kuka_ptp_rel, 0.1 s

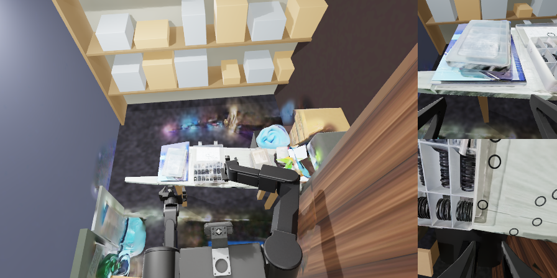R joints -67 22 92 -86 -91 -59 65, 466 -104 61, 0 1 -100, 7 -100 -1, 29. L joints -5 -5 0 104 4 0 -32, 440 216 60, 92 -2 -39, -3 -100 -1, 99. Camera -86 23 1335, 55 -2 -83, -8 -100 -3

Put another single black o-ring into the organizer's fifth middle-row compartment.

R: PTP_REL {A1 1.09, A2 0.78, A3 -0.03, A4 0.50, A5 0.16, A6 1.09, A7 -0.69}
R: GRIP(30.9)
